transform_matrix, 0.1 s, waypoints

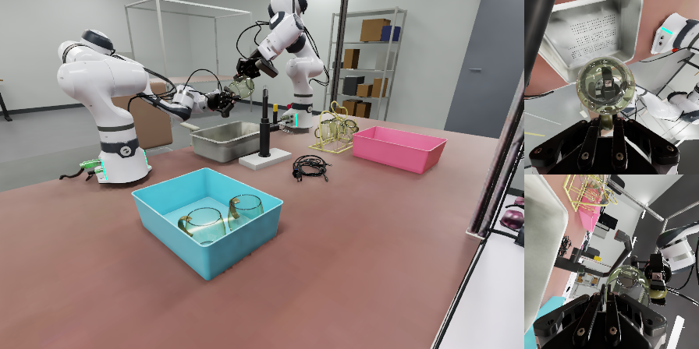R 28 -8 252, 96 15 21, -26 36 90, 8. L -8 29 332, -70 -33 -63, 2 -90 44, 18. Camera 990 -823 429, -64 65 -40, 71 70 1
right matrix: -0.060 -0.256 0.965 0.028 0.921 0.358 0.153 -0.008 -0.384 0.898 0.214 0.252; gripper: 0.008
left matrix: 0.714 0.017 -0.700 -0.008 -0.300 -0.896 -0.327 0.029 -0.633 0.444 -0.635 0.332; gripper: 0.018

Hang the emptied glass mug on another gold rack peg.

right matrix: -0.057 -0.270 0.961 0.026 0.922 0.355 0.155 -0.007 -0.383 0.895 0.228 0.251; gripper: 0.044
left matrix: 0.716 0.022 -0.697 -0.009 -0.286 -0.902 -0.322 0.029 -0.636 0.430 -0.640 0.332; gripper: 0.000
